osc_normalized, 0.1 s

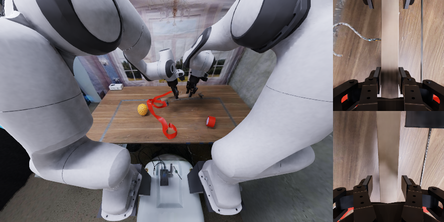R 538 -187 161, -16 21 -97, -97 -22 11, 42. L 511 -77 167, -4 -26 -97, -97 -23 10, 23. Camera -86 14 636, 68 -1 -73, -4 -100 -2

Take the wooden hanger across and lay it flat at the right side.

[0.000, 0.000, 0.000, 0.000, 0.000, 0.000, 0.96, 0.000, 0.000, 0.000, 0.000, 0.000, 0.000, 1.00]
